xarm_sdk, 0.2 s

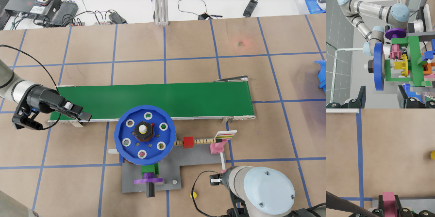R 247 -190 99, 18 1 -98, -4 100 0, 16. L 403 216 289, -40 -91 10, 1 -11 -99, 48. Camera 179 -22 807, 41 3 -91, -2 -100 -5
right.set_servo_cartesian([246.9, -190.2, 99.3, 179.8, 10.2, -177.7])
right.set_gripper_position(158)
left.set_servo_cartesian([403.5, 215.9, 289.1, -84.5, 2.8, 156.7])
left.set_gripper_position(470)

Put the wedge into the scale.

right.set_servo_cartesian([251.5, -191.1, 50.7, 179.8, 10.2, -177.8])
right.set_gripper_position(0)
left.set_servo_cartesian([403.5, 215.8, 289.1, -84.5, 2.8, 156.8])
